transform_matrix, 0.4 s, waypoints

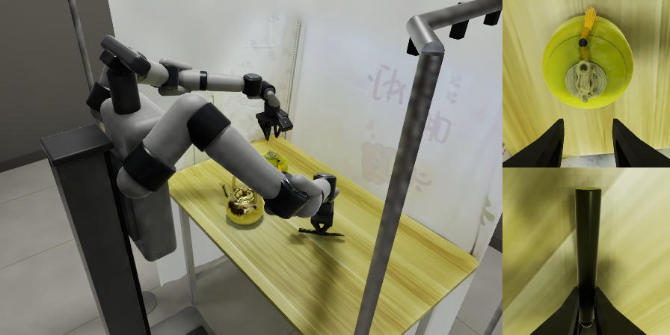R 475 -184 27, 3 -2 -100, 75 66 1, 10. L 553 178 183, 2 0 -100, -99 13 -2, 37. Camera -281 -845 945, 48 67 -56, 81 -59 0
right matrix: -0.658 0.752 0.026 0.475 0.752 0.659 -0.019 -0.184 -0.031 0.007 -0.999 0.027; gripper: 0.010
left matrix: -0.130 -0.991 0.015 0.553 -0.992 0.130 -0.002 0.178 0.000 -0.015 -1.000 0.183; gripper: 0.037

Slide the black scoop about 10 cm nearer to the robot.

right matrix: -0.659 0.752 0.022 0.422 0.751 0.659 -0.022 -0.183 -0.031 0.002 -1.000 0.032; gripper: 0.000
left matrix: -0.130 -0.991 0.016 0.553 -0.992 0.130 -0.002 0.178 0.000 -0.016 -1.000 0.183; gripper: 0.038
